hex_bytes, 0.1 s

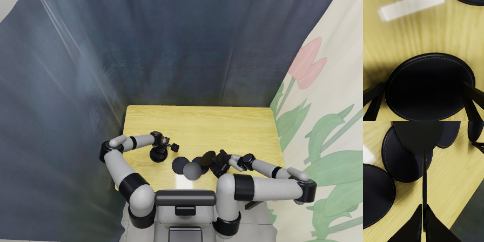R 168 1148 433, -58 74 33, -64 -67 38, 3. L -141 1232 514, -3 99 -10, -26 -10 -96, 89. Camera 1249, -1 86 51, 100 1 0

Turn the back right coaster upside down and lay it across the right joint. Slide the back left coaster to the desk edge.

7FE7DC827800800800FFF7B87F17F28028087CA00F
